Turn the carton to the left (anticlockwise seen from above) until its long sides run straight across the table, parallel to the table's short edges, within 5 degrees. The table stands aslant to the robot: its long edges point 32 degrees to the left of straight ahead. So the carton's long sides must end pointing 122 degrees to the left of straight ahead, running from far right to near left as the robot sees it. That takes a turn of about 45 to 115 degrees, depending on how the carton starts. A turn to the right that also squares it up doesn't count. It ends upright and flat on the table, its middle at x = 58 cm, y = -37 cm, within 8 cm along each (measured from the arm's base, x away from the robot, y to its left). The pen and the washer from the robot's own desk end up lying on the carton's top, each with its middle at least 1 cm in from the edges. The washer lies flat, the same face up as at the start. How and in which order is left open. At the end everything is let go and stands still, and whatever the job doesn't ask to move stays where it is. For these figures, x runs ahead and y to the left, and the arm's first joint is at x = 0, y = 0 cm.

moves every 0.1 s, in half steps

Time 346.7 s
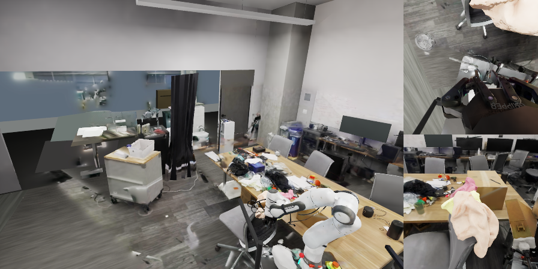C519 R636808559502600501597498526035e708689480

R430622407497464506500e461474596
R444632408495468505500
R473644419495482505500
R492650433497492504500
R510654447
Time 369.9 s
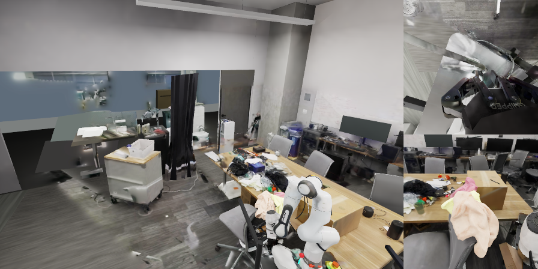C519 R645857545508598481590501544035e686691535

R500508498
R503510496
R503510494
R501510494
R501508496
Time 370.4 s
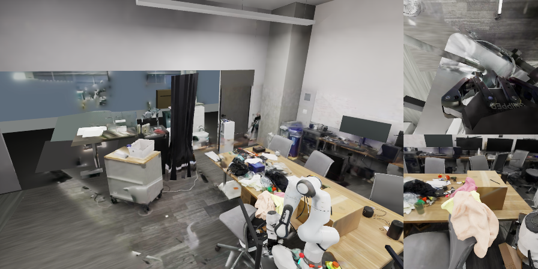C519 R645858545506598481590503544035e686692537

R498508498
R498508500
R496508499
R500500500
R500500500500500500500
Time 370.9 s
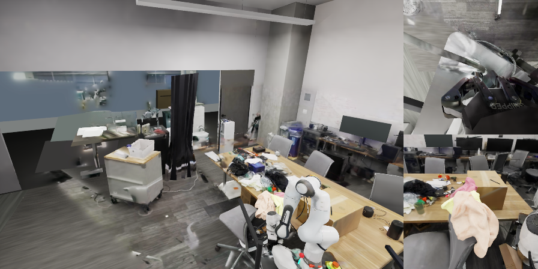C519 R645859545507598481589502545035e686693538

R500498500
R500496500
R500494498
R502492498
R502492498
R506494501
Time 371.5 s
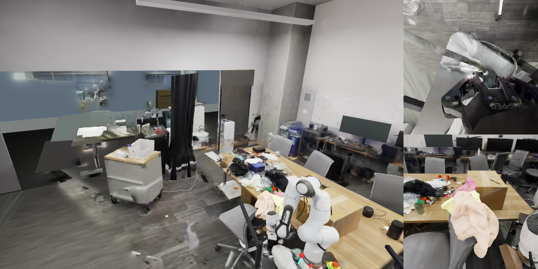C519 R644859544507598482589503546035e686693538

R508494501
R508496500
R508496500
R506496499
R506496499500502498465
R506496499500502498465
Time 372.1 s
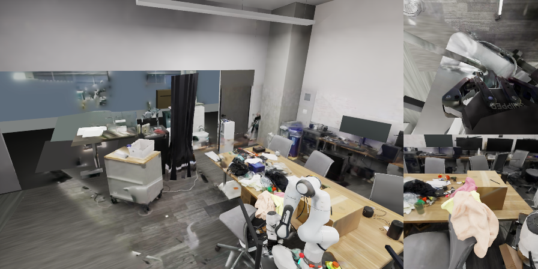C519 R645859544507598482589503546027e686692538

R506496499500502498469
R506496499500502498478
R508496500500502498482
R508496500500502498482
R508496500500502498482
R508496500
R508496500
R508496500
R508496500
R508496500
R508496500
R508496500
R508496500
R508496500
R508496500
R508496500
R508496500
R508482501
R506468503
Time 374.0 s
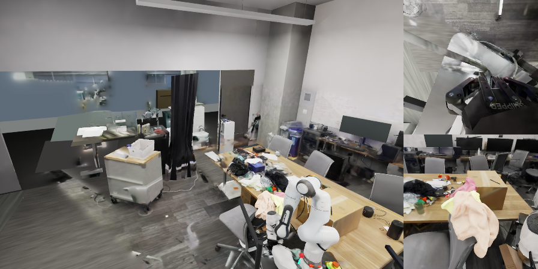C519 R643858544505598481589504545011e686692536

R508442512500500498486
R517420519501498496494e577462407
R526396535503496493500e647476432
R500500500500500500500
R500500500500500500500
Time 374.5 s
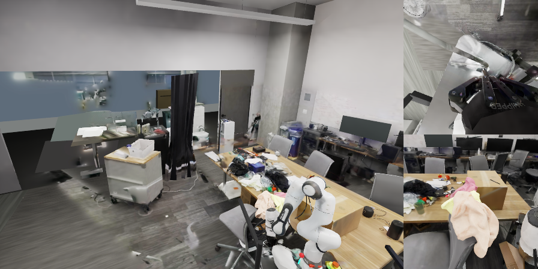C519 R641852545505598480589505545000e690689529

R494504499
R491502496
R492500499
R496500501e487498491
Re490498490
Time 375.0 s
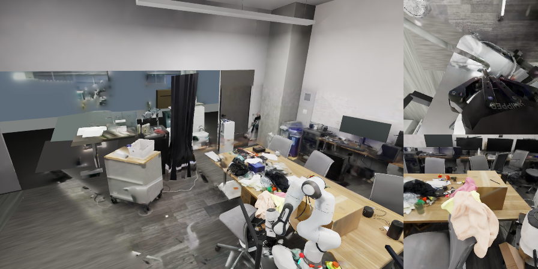C519 R641852544504598480589506545000e690689531

hold
hold
R501498504
R503498505
R503498505
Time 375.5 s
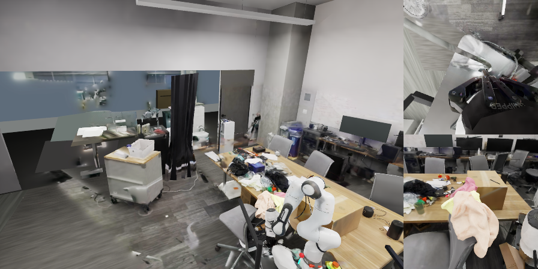C519 R640852544504598480589506544000e690689531

R503498505
R503498505
R508498501495500493514
R513498498488500488512
R519498496483500483509
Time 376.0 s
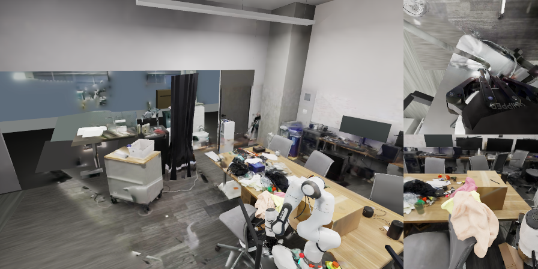C519 R641852544506597478590504544013e690690531

R520498494477500481500e528520554
R516504489477502483500e536526570
R515510485478502486500
R512516482481504490500
R508520481487502493500
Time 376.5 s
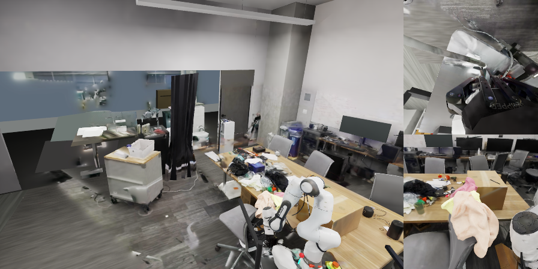C519 R644853544513594469590502544012e692692538

R506520481491502494500e523528559
R505518483495500495500e521526551
R505518487495500495500
R504518489
R503514493
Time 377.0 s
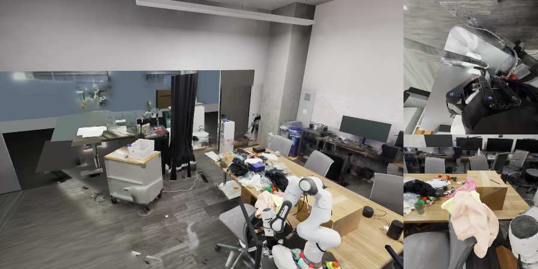C519 R645856542514593467590502544012e694695544

R503510494
R503506494
R503506496
R503504496
R505504497
R505504497
R505504497
R505504497
R505504497
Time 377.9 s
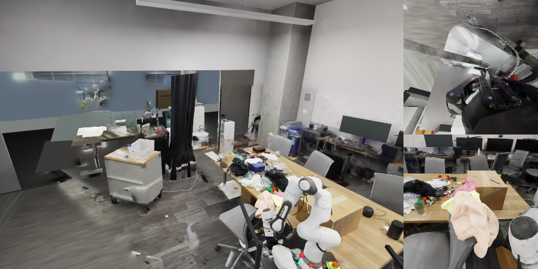C519 R645856541515593466590502543012e694696545

R505504497
R502504498
hold
hold
hold
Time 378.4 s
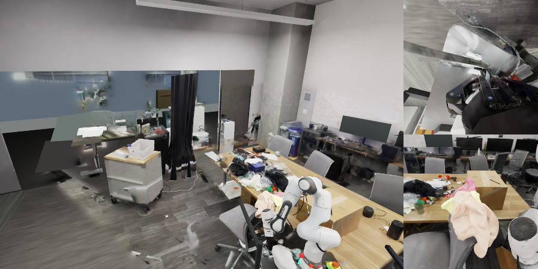C519 R645857541515593466590501543012e695696547

hold
hold
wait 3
R502500498
R505502497
R505506497
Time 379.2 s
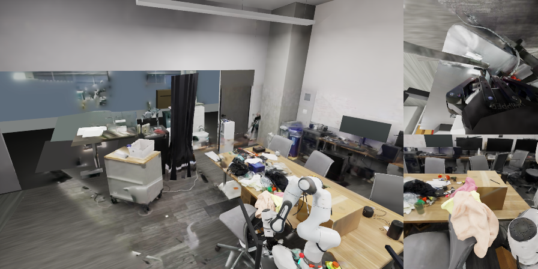C519 R645857541516593466590501543012e695697547

R505508495
R503510493
R501508494
R499508496
R496506497
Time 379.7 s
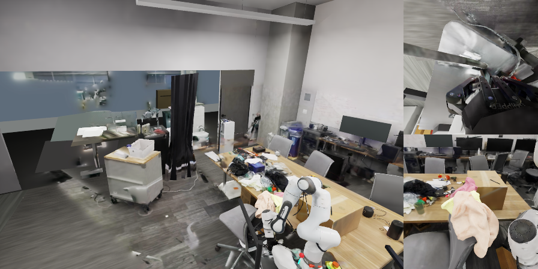C519 R647858541517592465590500544012e695697548

R494506497
R494506497
R494506501
R493500505
R494494511
R493490517
R494488521
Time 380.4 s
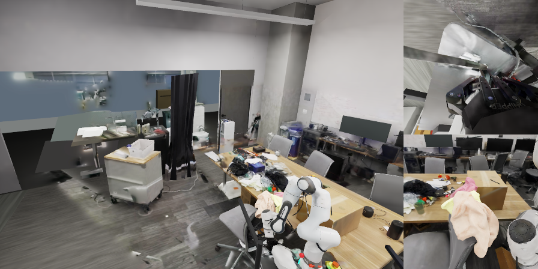C519 R647858541517592466590499544012e694698549

R496490522
R501494518
R503498517
R505502515e518508512
R507504518e519510516
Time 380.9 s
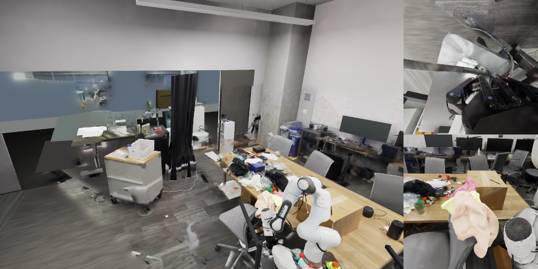C519 R646858545517593467590499543012e695698549

R507508516
R505508515
R505506517
R504500521
R503496525
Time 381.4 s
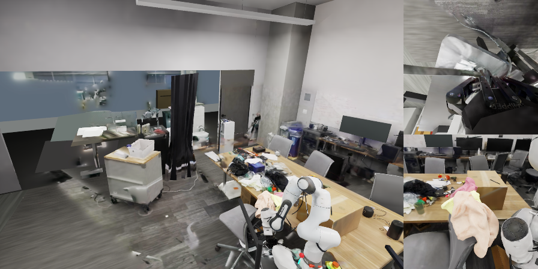C519 R646858547518592466590499544013e696699550

R503496527
R503498519
R502502509
hold
R503504496
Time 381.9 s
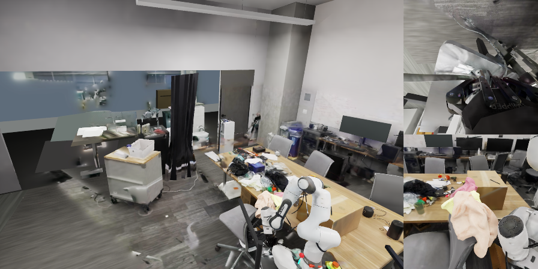C519 R647858549517593466591499542013e697699551

R503506496
R503506496
R500500500500500500500
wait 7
R500496500
R500490500
R500486500
R500482500
R498484500507500505523
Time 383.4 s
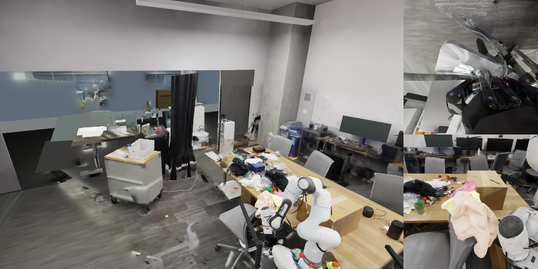C519 R646858550517593466590499543014e697699550

R498488500515502509523
R498492500522502512520
R501494496528502513511
R505496497532502514500
R507498497532502512500
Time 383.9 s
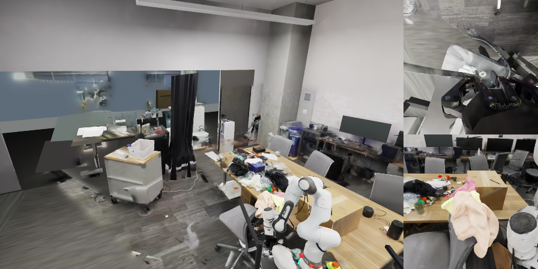C519 R644858550509597476591502541036e695696546

R506498499534500513500
R504496499532500512500
R500494498532502514500e457482457
R498492498532502516500
R496490497522502512500
